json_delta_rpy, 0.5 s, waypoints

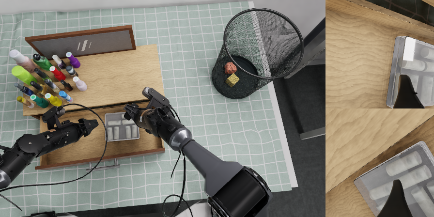R 317 -42 82, 28 33 -90, -51 -74 -43, 58. L 300 114 101, 41 -50 -76, 14 -79 59, 38. Camera 124 -103 842, 28 -3 -96, -9 -100 1

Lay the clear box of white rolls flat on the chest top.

{"right": {"position": {"x": -0.5, "y": 0.9, "z": 0.2}, "rotation": {"roll": 0.1, "pitch": -0.2, "yaw": 0.1}, "grip": 0.59}, "left": {"position": {"x": 1.4, "y": -16.7, "z": -19.7}, "rotation": {"roll": -3.7, "pitch": 5.9, "yaw": -0.6}, "grip": 0.39}}
